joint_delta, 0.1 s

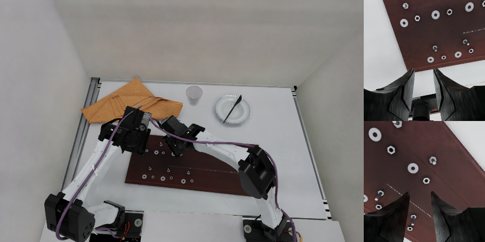R joints 53 122 100 -43 6 9, 299 75 77, 33 29 -90, 67 -74 1, 31. L joints -17 73 67 -59 -1 -4, 255 226 167, 40 -10 -91, -22 -98 1, 32. Camera -102 37 995, 51 3 -86, 5 -100 0

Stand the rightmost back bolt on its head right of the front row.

R470582638438496498501 L500500500501500500501
